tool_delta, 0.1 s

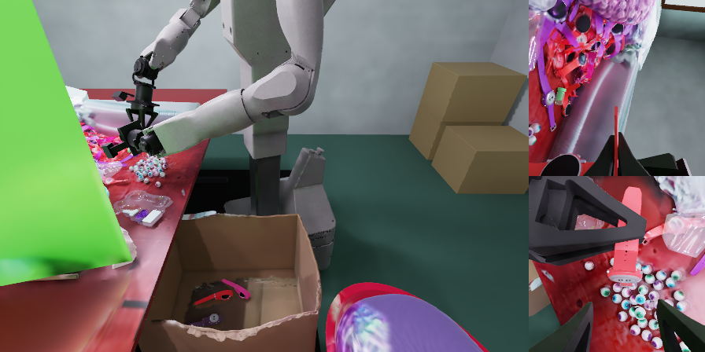R -448 445 960, -12 83 -55, -84 21 50, 50. L -484 449 905, -75 20 64, -21 -98 5, 3. Base. Camera 633, 0 56 83, 100 0 0

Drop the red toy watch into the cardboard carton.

R500500500500500500501 L500500500500500500497 B500500500
